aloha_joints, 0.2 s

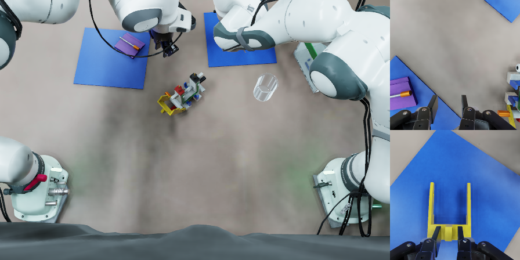R joints 51 38 -14 -101 -9 137 95, 545 -152 59, 16 -19 -97, -77 -64 0, 27. L joints -15 28 -33 -111 25 128 -14, 438 115 118, 1 10 -100, -74 -67 -7, 38. Camera -172 1 1146, 29 0 -96, 1 -100 1
[-0.259, 0.481, -0.583, -1.942, 0.443, 2.237, -0.249, 0.43, 0.898, 0.660, -0.247, -1.769, -0.157, 2.396, 1.660, 0.30]

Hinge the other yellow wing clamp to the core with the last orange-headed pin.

[-0.294, 0.429, -0.527, -1.993, 0.455, 2.256, -0.511, 0.43, 0.898, 0.660, -0.247, -1.769, -0.157, 2.396, 1.660, 0.31]
